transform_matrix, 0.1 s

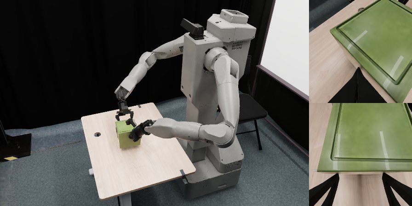R 566 -39 100, 4 73 -69, 100 -6 -1, 79. L 580 124 112, 46 -52 -72, -77 -64 -3, 0. Camera 885 1440 1298, -28 -78 -56, -94 34 0
right matrix: 0.051 0.998 0.037 0.566 0.684 -0.062 0.727 -0.039 0.728 -0.012 -0.686 0.100; gripper: 0.079
left matrix: 0.446 -0.766 0.463 0.580 -0.561 -0.643 -0.522 0.124 0.697 -0.027 -0.716 0.112; gripper: 0.000

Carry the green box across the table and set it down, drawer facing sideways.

right matrix: 0.105 0.988 0.116 0.553 0.641 -0.156 0.752 -0.042 0.760 -0.004 -0.649 0.120; gripper: 0.080
left matrix: 0.371 -0.860 0.349 0.567 -0.583 -0.509 -0.633 0.074 0.723 0.031 -0.690 0.121
